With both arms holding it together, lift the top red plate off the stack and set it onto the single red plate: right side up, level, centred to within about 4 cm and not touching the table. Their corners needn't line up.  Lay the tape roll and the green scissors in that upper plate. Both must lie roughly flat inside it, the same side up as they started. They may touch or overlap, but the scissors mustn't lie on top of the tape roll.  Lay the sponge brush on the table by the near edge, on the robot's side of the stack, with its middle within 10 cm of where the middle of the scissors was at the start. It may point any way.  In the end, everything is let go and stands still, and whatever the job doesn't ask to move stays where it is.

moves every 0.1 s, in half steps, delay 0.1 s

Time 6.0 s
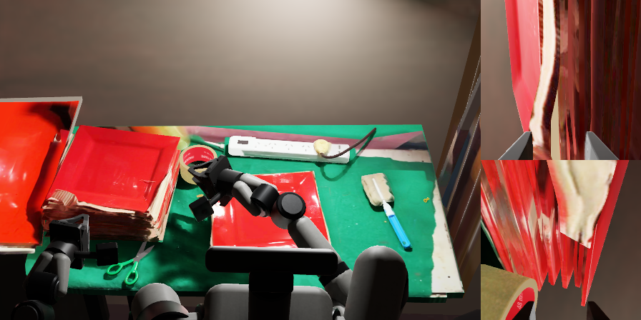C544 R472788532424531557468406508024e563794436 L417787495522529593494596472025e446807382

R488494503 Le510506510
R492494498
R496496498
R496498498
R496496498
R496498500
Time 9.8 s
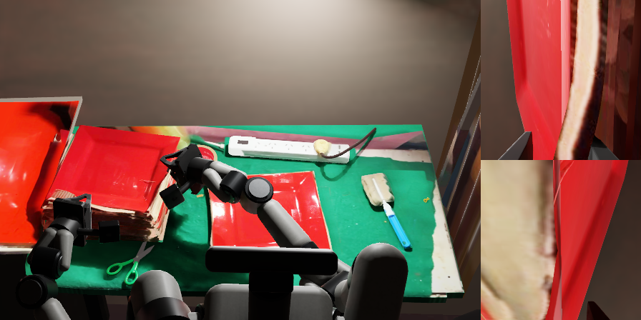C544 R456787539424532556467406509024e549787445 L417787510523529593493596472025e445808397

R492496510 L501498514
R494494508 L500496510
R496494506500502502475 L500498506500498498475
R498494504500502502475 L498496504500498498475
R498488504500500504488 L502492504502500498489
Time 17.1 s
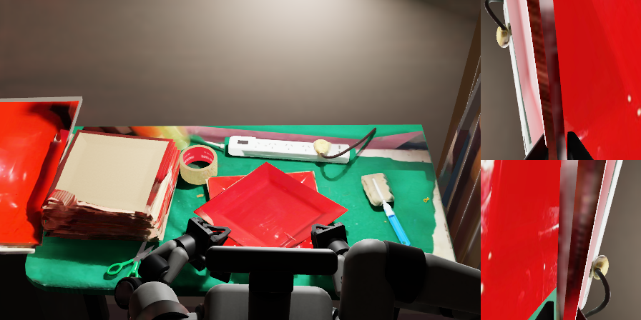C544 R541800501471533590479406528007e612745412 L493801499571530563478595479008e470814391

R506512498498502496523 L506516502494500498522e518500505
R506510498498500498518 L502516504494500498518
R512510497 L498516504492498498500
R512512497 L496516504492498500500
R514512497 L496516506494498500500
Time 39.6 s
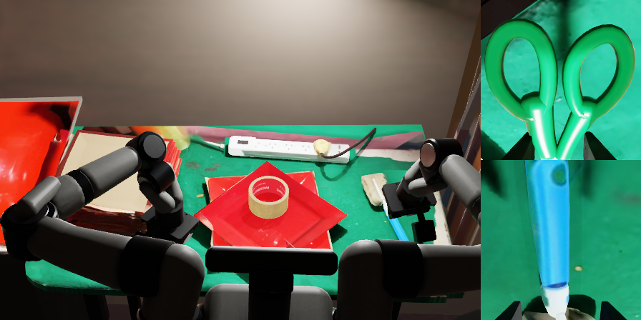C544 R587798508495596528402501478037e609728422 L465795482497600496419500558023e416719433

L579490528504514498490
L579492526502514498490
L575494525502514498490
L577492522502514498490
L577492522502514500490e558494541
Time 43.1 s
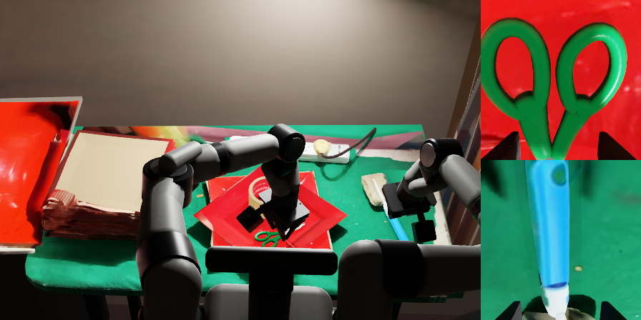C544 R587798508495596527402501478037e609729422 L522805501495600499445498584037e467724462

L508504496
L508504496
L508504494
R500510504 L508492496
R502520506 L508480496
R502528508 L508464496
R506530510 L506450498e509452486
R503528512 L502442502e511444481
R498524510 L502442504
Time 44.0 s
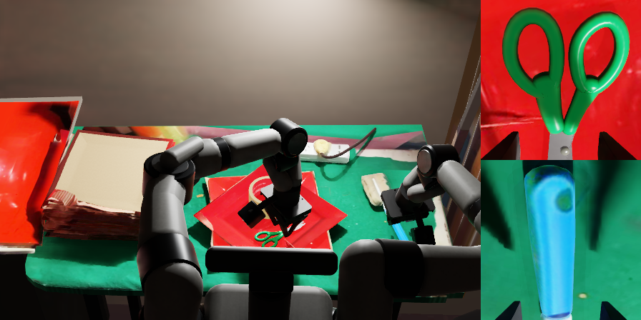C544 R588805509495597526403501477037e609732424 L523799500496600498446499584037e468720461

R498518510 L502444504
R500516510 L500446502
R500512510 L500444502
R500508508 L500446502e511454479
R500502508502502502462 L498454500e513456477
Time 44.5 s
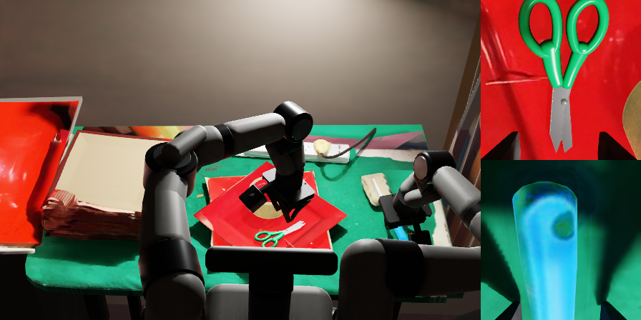C544 R587810510495597526403501477037e608735425 L523788499496600498446500584037e469713458

R502500506502502502462 L498458508
R502498506502502500477 L504476504
R502498504502500500487 L500488504
R502480504502500500487 L500492504
R500462504502502500487 L500492504
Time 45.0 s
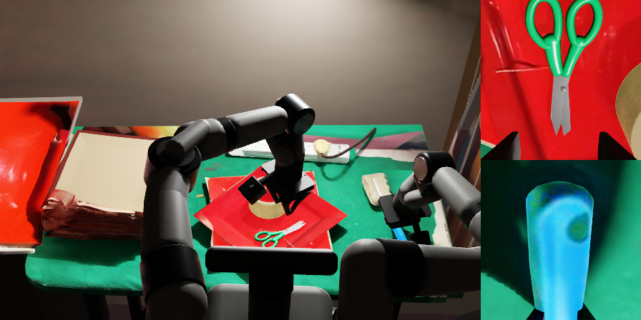C544 R587810510495596526403501478014e608735425 L523783500496600498446499584037e471708456

R502452504 L500492502e508484490
R508450506 L500494500e508484490
R506458502 L500494506
R504468500 L504498502
R506474500
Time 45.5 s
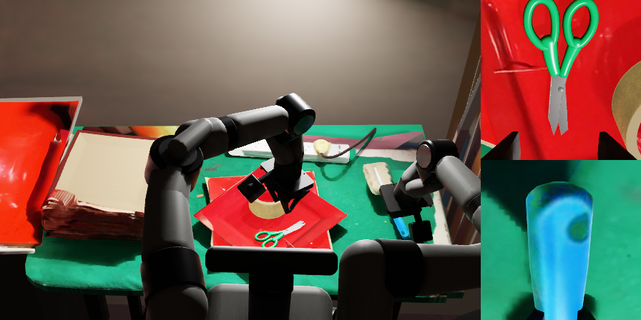C544 R587802511494596527402500479014e608732425 L522782500495600498446499584037e472706455

R504476500
R504476500
R504478502
R504478502
R504478500
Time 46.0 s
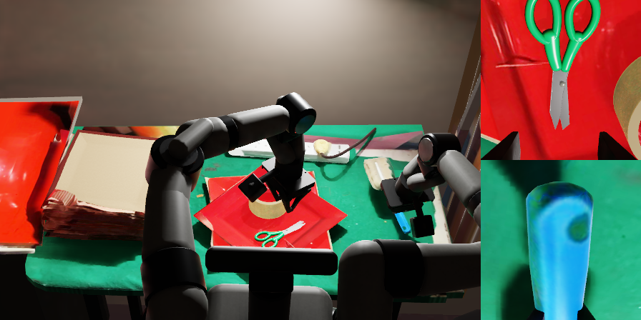C544 R587798511494596527402500478014e608730425 L523781500496600498446499584037e472706455

R504484500
R506490502
R506494500
R504494500
R504494500
R506494500
R504494500
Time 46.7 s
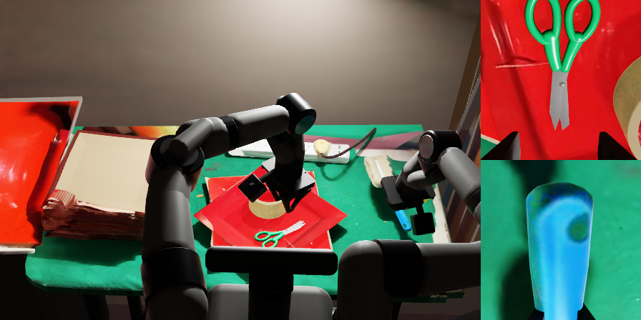C544 R587796511495596527402501478014e608729425 L523781500496600498446499584037e472706455

R502496500
hold
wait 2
R486492497500494500490 L484496499502496498500
R472484493500488500490 L468490498504492498500
R451474490500482500490 L444480501508488500500
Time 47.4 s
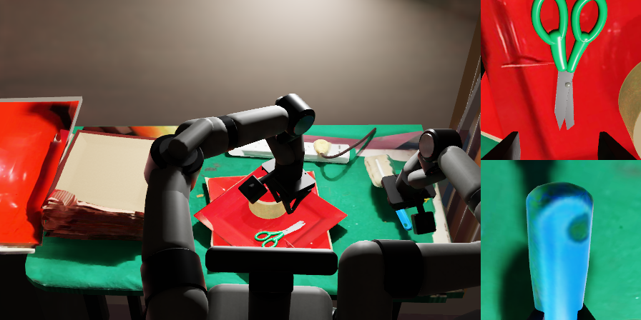C544 R586795511495596527403501477014e608728425 L522781499498600498445501583037e470705453

R441470489500478502490 L432476505510484498500
R433470487500476502490 L428476501510484498500
R427474483500474502490 L426474501510482498500
R425480481500472502490 L426474497510482498500
R427486479500472500490 L428474497510484498500
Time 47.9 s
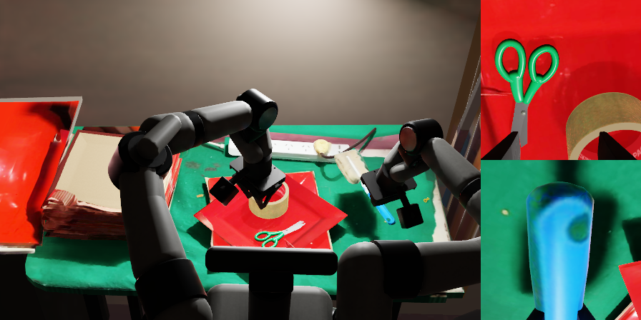C544 R572787507489596526409501459014e607726425 L507776499500600504434497575037e458696445

R427496475500472500490 L426476497510484498500
R425498473500472502490 L428478497510484496500
R426506469498472502490e489498513 L426482495508482496500
R426506469498472500490e487496517 L426484493508482498500
R423500474500470500490 L426488491510484498500
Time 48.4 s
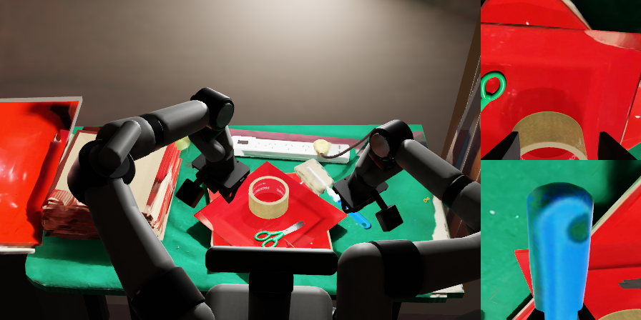C544 R555787500484596521421501439014e605727428 L489771498503599511423495564037e445691434

R421494478502470502490 L427490489510484498500e438506455
R423500472500470502490 L423492490508484498500e438510455
R426502469500472502490 L425494489506482496500
R424504470498472502490e477496525 L425496485506484496500
R424506468498470500490e473492527 L425498485508484498500
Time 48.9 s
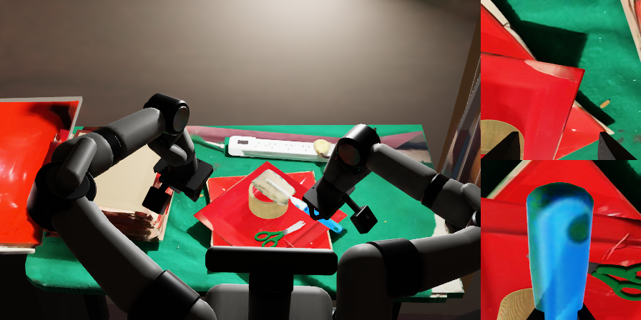C544 R537786495479596518437501422014e602729434 L471769496504598518415494552037e433692423

R423496474500470502490 L427492489510484496500
R423492478502472502490 L427492489508484496500e456518452
R420500470500470502490 L427492487506484496500e458520454
R422502466498470502490 L423498486506482498500
R424502466498470502490e461486528 L423502482506484498500
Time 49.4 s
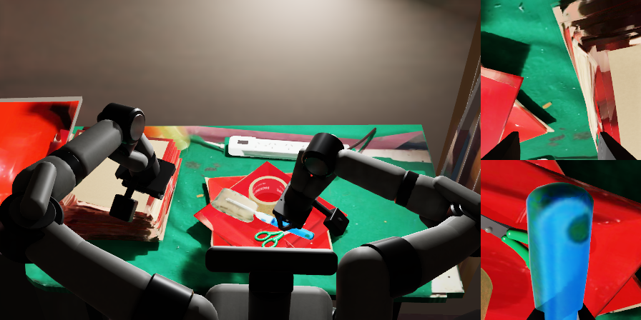C544 R520786488475596513458501409014e595729441 L453765495506596527408494539037e423694411

R426502467498470500490e457474526 L425500483506484498500
R425496475502472500490 L429496487506484496500
R423494482504474502490 L429496487506484496500
R423504476500476502490 L427496487508482496500
R425512479498480502490e443478527 L423496488508482496500e478520459
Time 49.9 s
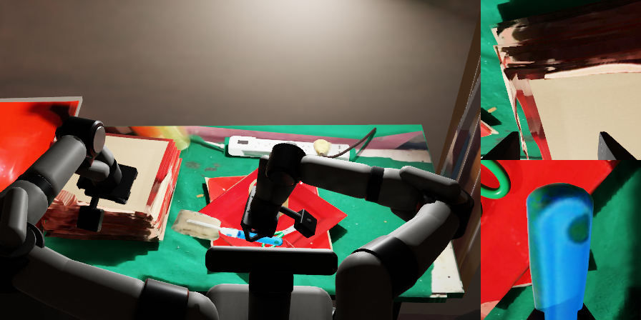C544 R502786481474596507480502402014e584727448 L435765491504594533404495526037e418697401

R425516489498488502490e439474525 L423494488508482496500e480520463
R426514495500492500490 L425500483504484496500
R422518500 L431506479502484496500
R422526496 L427500485506484496500
R424530496e433512523 L439500489506486496500
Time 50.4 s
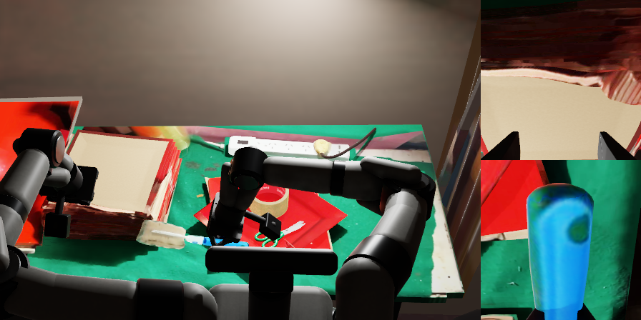C544 R484790481473596506487502401013e569726455 L417762489503592540401498512037e415700393

R426530497e433508517 L447502488502488498500
R426526497 L474504493500494500500
R422524496 L490504496
R424528494 L496504498
R432528495 L498504496
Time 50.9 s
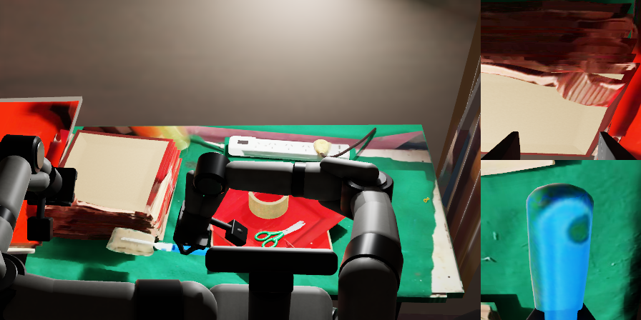C544 R468796482474596505487502401013e554730459 L410762488502591542400499506037e415701390

R456522494 L498504496
R466524494 L498502498
R470528495e472502499
R472530497e472502497
R480514497
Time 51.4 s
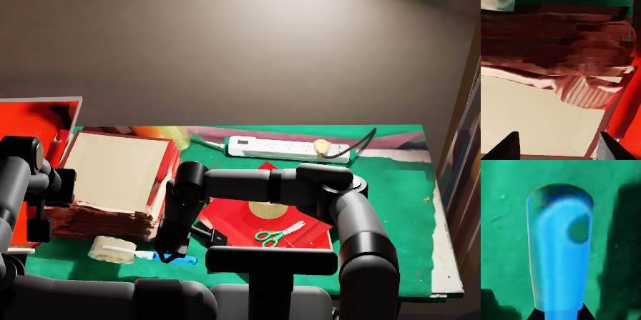C544 R459803481474596504487501401013e544733460 L409762488502591542400499505037e415701390

R484512495
R490518496
R490518496
R492520496
R490514496
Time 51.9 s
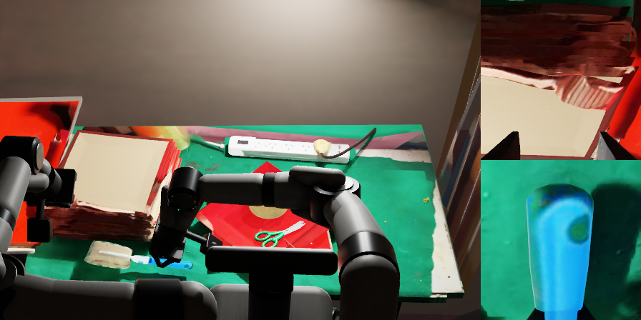C544 R457806481473596504488501401013e541734460 L409762488502591542400499505037e415701390

R492514496
R492516496
R494514496500498502523
R496510496500498502523
R496506498500500502519
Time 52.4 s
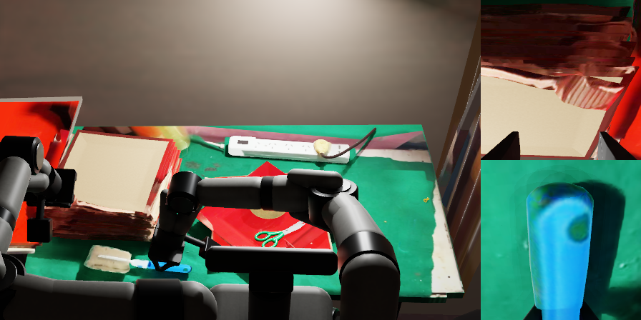C544 R456808481473596504488501401024e541735460 L409762488502591542400499506037e415701390

R496506496e496492498
R496504496e496492498
hold
hold
hold
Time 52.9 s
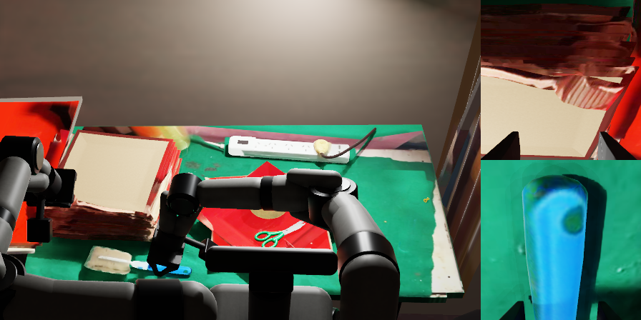C544 R456809480473596504488500401034e541734460 L409762488502591542400499505037e415701390

R504484498
R508464498
R514448497
R518442501
R522442501
R522442499
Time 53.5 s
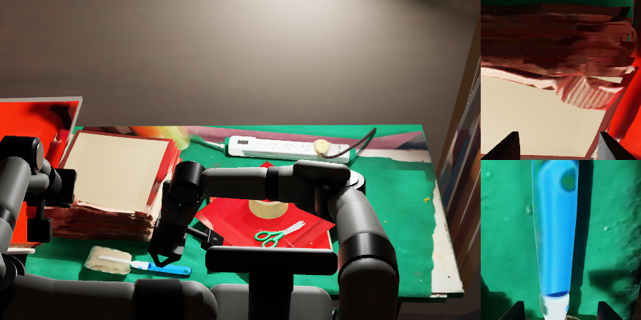C544 R457799480472596504488501401034e544730459 L409762488502591542400499505037e415701390

R520448499
R518454499
R512474497
R506490496
R502500492
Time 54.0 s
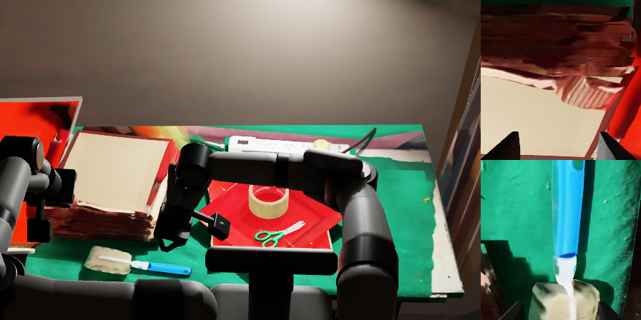C544 R461789481472596506487502401034e547724459 L409762488501591542400499505037e415701390

R502500492
R502500496
hold
hold
hold
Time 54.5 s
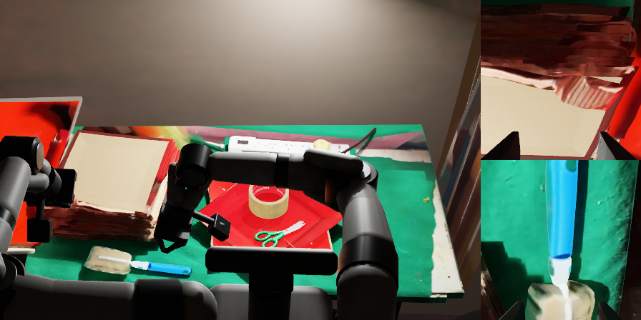C544 R461789480472596505488501401034e547724459 L409762488501591542400499505037e415701390

hold
hold
hold
hold
hold
